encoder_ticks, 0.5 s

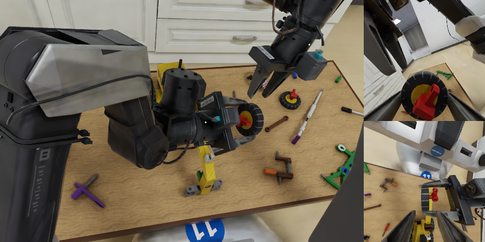R joints 45 112 -120 80 3 -150, 276 -77 597, -17 26 -95, -20 94 29, 35. L joints -49 112 -36 -65 -21 50, 253 -58 537, 22 -93 -30, -92 -9 -39, 66. Camera -39 181 992, 54 -20 -81, -19 -97 12
2564,3327,685,2954,2077,344,35,1485,3324,1644,1314,1814,2612,66

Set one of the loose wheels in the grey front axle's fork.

2568,3311,762,2889,2078,343,36,1485,3324,1644,1314,1814,2612,25
